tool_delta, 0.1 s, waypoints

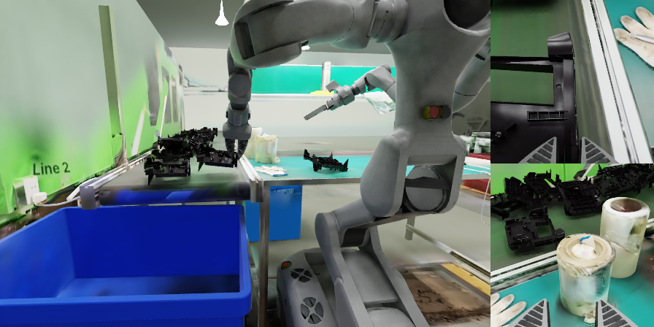R 331 1 1299, -80 52 31, 37 1 93, 39. L -39 151 950, -7 79 60, 100 8 2, 17. Camera 242, 0 19 98, 100 0 0

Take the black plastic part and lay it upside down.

R478475494504508487501 L534502456479504490483
